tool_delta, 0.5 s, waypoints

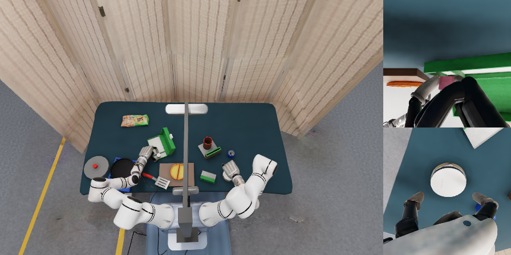R 262 1334 426, 25 96 15, -54 1 84, 87, tips 13 76 141, 6 153 151, -8 78 94, -25 81 77, -43 76 77. L -214 1373 557, 81 59 3, -4 0 100, 24, tips 19 95 117, 44 116 141, 34 76 79, 51 74 70, 61 80 51. Camera 1396, 1 87 49, 100 -1 0

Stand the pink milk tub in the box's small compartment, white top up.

R500500500500500500505t500500500i500499500 L502500502500499500502t500500500i500500500
